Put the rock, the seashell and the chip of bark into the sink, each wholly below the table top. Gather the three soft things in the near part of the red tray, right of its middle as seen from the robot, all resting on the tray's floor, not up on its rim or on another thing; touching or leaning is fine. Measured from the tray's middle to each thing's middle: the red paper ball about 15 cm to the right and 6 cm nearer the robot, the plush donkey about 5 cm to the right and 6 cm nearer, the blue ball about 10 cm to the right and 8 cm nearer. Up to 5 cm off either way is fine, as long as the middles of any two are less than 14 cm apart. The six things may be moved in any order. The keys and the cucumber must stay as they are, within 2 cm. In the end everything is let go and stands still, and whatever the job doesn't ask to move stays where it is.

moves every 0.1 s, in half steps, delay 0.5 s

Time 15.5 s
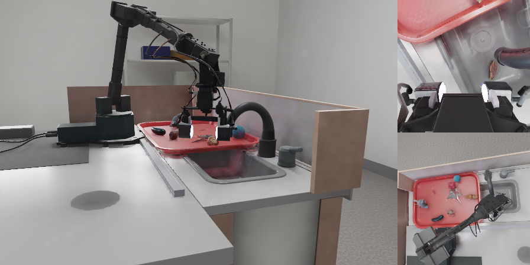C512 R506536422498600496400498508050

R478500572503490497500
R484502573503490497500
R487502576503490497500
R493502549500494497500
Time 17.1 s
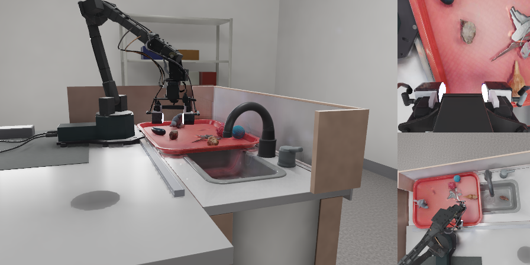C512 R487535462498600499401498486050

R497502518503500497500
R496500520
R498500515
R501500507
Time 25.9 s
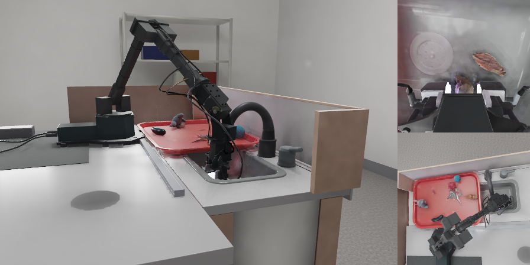C512 R514564420498600500460500592036

R498506501
R500504500
R498506501
R498504501
R498504501
R497506500
R498506501
hold
R498504501
hold
R498504501
R498504501
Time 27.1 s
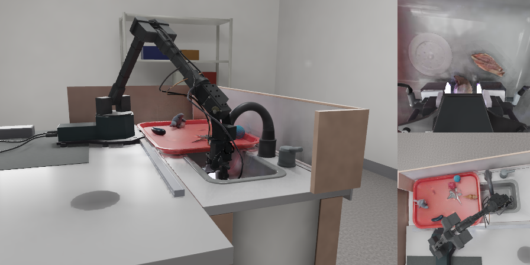C512 R514564419499600499460500592036

R504462502
R508420503
R505400503
R504398502
R474418522
R449436539
R443458553500498500512
R447476557501496502512
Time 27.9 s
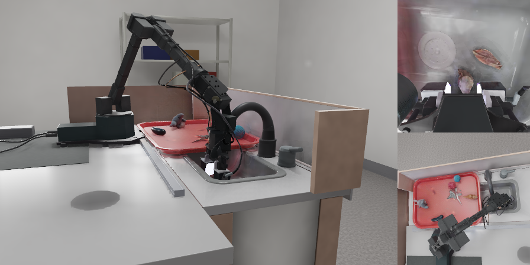C512 R513556420497600500461499592036

R456484550501496502507
R475490538502480499500
R487492527500466497500
R491498526500462500500
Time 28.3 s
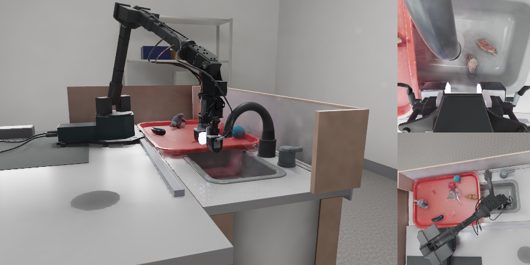C512 R507540424499600498461501592039

R494496527500462500500
R493496525500462500500
R496496525499462498500
R497496527499462498500
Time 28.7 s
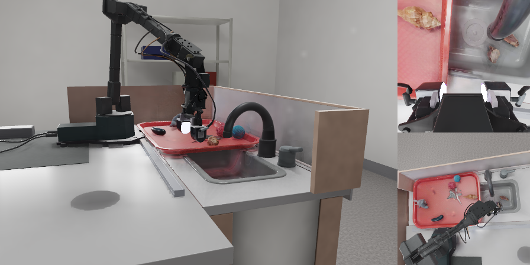C512 R499537433498600500453499588048

R500498527499460498500
R504498526499460498500
R505498527500460500500
R510500526500460500500
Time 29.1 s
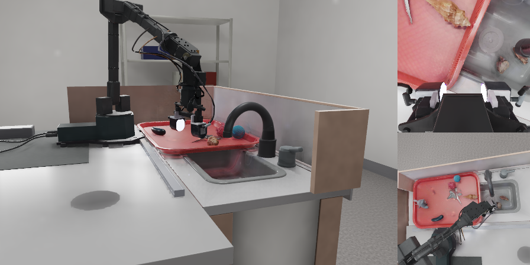C512 R497536438498600501429498570048

R513502524500462500500
R516502521500462500500
R519502518500460500500
R522502516499460498500
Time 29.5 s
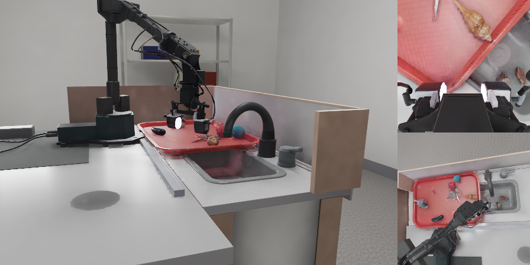C512 R497535443499600501414499551048

R523502514499462498500
R518502505499478498500
R518504503499488498500
R520502504499488498500
